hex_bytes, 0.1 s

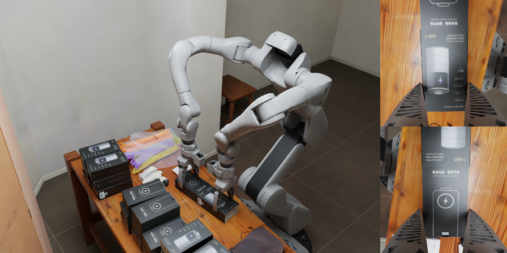R -6 1298 1419, 1 100 -1, -71 0 -71, 104. L 156 1293 1254, 0 100 0, 71 0 71, 102. Base. Head 0 49. Camera 1353, 0 56 83, 100 0 0

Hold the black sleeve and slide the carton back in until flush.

7FD7EF7E680D83E7FC2988008008008008008002BD800800800800800
